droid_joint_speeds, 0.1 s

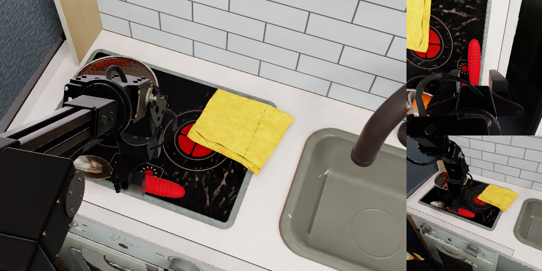R joints 10 5 40 2 45 92, 241 50 56, 1 -1 -100, -99 -11 -1, 41. Camera -4 -129 610, 48 20 -85, 38 -92 0

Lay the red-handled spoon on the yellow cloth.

[0.00, 0.03, -0.03, 0.00, 0.05, -0.01, 0.24]
